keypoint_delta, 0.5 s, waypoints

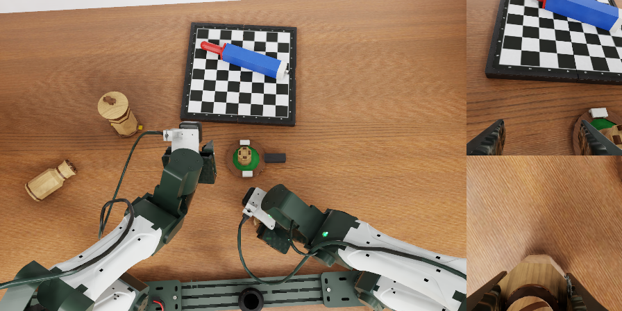R 55 853 146, -44 87 25, 50 1 87, 38. L -84 789 298, 18 54 82, 98 -16 -11, 51. Camera 895, -1 94 33, 100 1 0

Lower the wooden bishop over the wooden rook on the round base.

R497479503509494539471493472 L485494494525503483519506500
